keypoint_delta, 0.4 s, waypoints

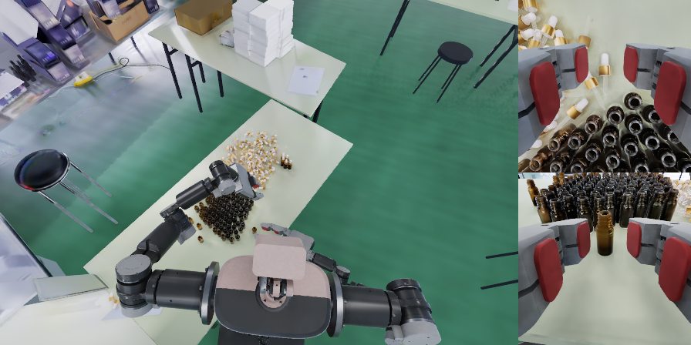R 18 1255 419, -80 32 50, 54 2 84, 47. L 14 1231 624, 39 90 21, 26 11 -96, 46. Camera 1300, 1 86 51, 100 -1 0

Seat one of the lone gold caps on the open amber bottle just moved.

R493512501497498496502499504 L504518501496498511504501487
